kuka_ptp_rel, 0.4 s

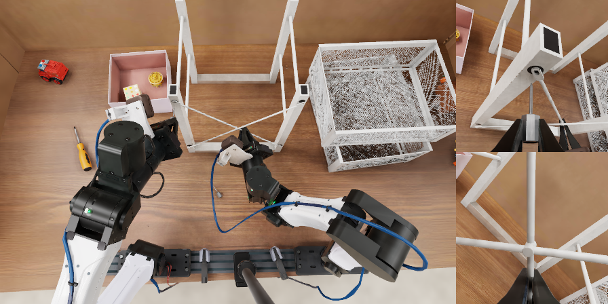R joints 53 95 30 59 43 -40, 333 -8 177, 98 15 -8, 17 -70 70, 4. L joints -18 53 66 -43 0 -33, 282 160 337, 82 -28 -50, 0 -87 49, 12. Camera 19 47 893, 33 -1 -94, -2 -100 0

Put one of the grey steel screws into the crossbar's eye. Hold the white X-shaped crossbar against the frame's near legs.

R: GRIP(0.0)
L: PTP_REL {A1 0.00, A2 0.39, A3 0.12, A4 0.26, A5 0.01, A6 0.01}
L: GRIP(0.0)
